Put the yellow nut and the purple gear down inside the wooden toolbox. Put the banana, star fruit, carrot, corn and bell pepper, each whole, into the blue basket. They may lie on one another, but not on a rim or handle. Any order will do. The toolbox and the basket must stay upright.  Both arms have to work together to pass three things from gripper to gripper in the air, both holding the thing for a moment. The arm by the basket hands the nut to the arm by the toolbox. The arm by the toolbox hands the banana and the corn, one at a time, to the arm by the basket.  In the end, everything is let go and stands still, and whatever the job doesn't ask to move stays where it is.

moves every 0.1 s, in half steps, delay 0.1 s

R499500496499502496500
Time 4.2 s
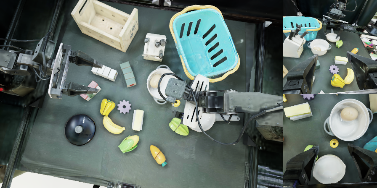C579 R530655275463591518534495594067 L471627286596524490495479402068

R499498489500502494500
R495496477499506485500
R487490468498508480500
R484488459498510474500
R484490453497512470500
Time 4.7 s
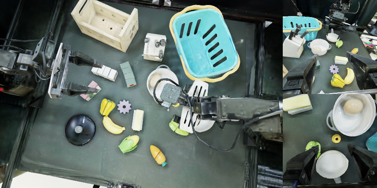C579 R531657269478596518536491593067 L471627286596524490495479402068

R485490451498512468500
R485492455497512472500
R487492464499510479500
R489492471499508483500
R489492475498508487500
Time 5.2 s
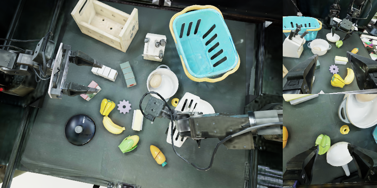C579 R530657261502598518539482590067 L471627286596524490495479402068

R489492477497508489500
R487492483498506493500
R488494485
R489498488
R489500488
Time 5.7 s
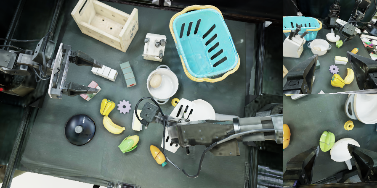C579 R530659257510598518540480589067 L471627286596524490495479402068

R489498490
R489494494
R491490497
R492490499
R490490499
R492490499
R490490499
R490490499
R492490499
R490488499
R492490499
R492490499
R492490499
R492490499
R490488499
R490490499
R490488499
R490488499
R490488499
R492490499
R490490499
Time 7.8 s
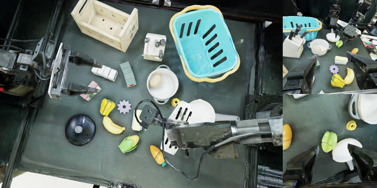C579 R530660256510598517540480589067 L471627286596524490495479402068

R492490499
R494492500
R496492499
R496492501
R496492499
R496488501503504499500
R496486501505506497500
R493480496513512494500
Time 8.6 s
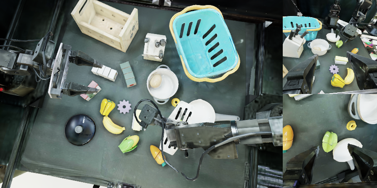C579 R529658256511598518542479588067 L471627286596524490495479402068

R493480496518516491500
R490490491523518489500
R490502491523518487500
R490508491519516487500
R493504496513508494500
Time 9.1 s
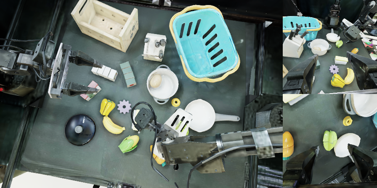C579 R528658253523593530551463578067 L471627286596524490495479402068

R492504497510508495500
R492504497512510496500
R492506497515512494500
R494502498512508496500
R496500501508506496495
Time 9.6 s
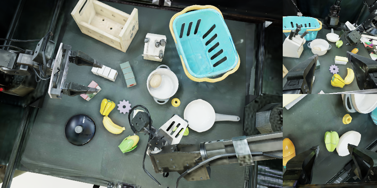C579 R527661252530589536554454570067 L471627286596524490495479402068

R496498501508508496495
R496498501507506498494
R496496501504502501494
R495492503501500503494
R497492503501500503494
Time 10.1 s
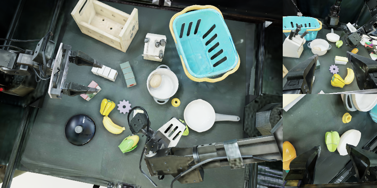C579 R527661252533587537555451568057 L471627286596524490495479402068

R497492503501500503495
R497492503
R497492503
R497492501
R497492503
R499492504
R499492504
R497492501
R497492503
R499492504
R497492503
R497492503
R497492501
R497492503
R497492503
R497492503
R499492504
R497492503
R499494502
R499492504
R497492501
R501502504502496501500
R501510509502494501500
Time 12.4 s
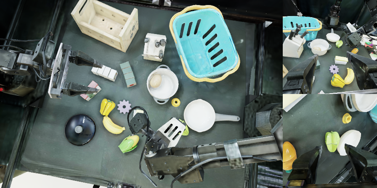C579 R526661252532587538555451568052 L471627286596524490495479402068

R508522513500492500500
R513528517501494498500
R515528518501496498500
R514524515501496496500
R514520515
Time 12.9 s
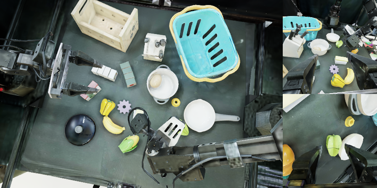C579 R527666253529587539552452570052 L471627286596524490495479402068

R514518515
R513516517
R511516516
R511512518
R513512519
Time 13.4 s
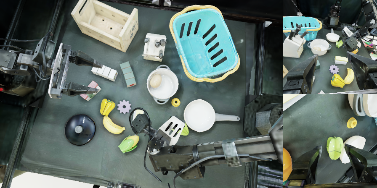C579 R528669254529587539551451571052 L471627286596524490495479402068

R511508516
R510506514
R508504513
R509502511
R509502511
R511502512
R511502512
R508502513
R508502513
R506502513
R508502513
R509500511
R506500513
R506502513
R507502511
R506500513
R506500513
R509502511
R509502511
R508500513
R508500513
R508502513
R509502511
R509502511
R508502513
R511500516
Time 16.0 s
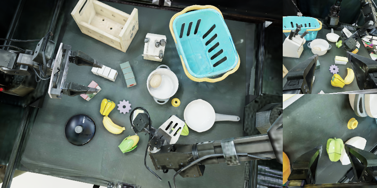C579 R528670255529587540550451571052 L471627286596524490495479402068

R514500521
R510498514500502500495
R504494508501502503495
R501492503499500502494
R500490500499500502494
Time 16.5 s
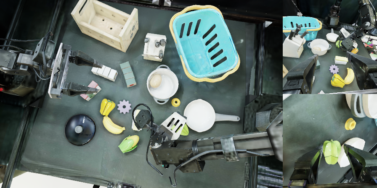C579 R530672257531586540550450570046 L471627286596524490495479402068

R498490499499500504494
R500490500499500502494
R500490500499500502494
R500490500499500502494
R498490499499500502494
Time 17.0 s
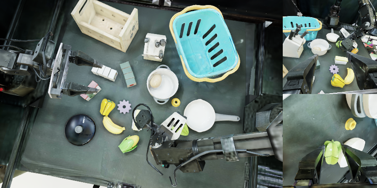C579 R530672257531586540550450570036 L471627286596524490495479402068

R499490502499500502494
R500488500499500502494
R498488499499500502494
R498488499499500502494
R498488499499500502494
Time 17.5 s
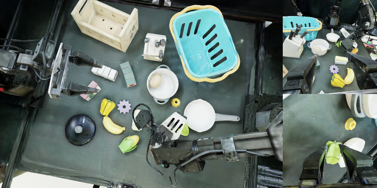C579 R530672257531586540550450570027 L471627286596524490495479402068

R498490499499500502494
R498490499499500504495
R498490499499500504507
R490476491
R485460482
